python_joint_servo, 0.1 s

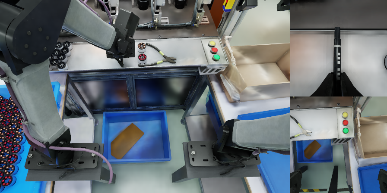R joints -13 74 91 -80 -6 -11, 272 -273 311, 46 1 -89, 0 -100 -1, 90. L joints -28 111 54 2 -22 -24, 409 84 32, 65 8 -76, 7 -100 -5, 8. Camera -96 1 557, 48 -2 -88, -2 -100 1
right.servo_j([-0.222, 1.298, 1.586, -1.394, -0.106, -0.193])
right.gripper.move(0.090)
left.servo_j([-0.485, 1.936, 0.943, 0.027, -0.388, -0.415])
left.gripper.move(0.008)

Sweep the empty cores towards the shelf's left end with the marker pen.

left.servo_j([-0.524, 1.984, 0.957, 0.044, -0.348, -0.464])
left.gripper.move(0.000)
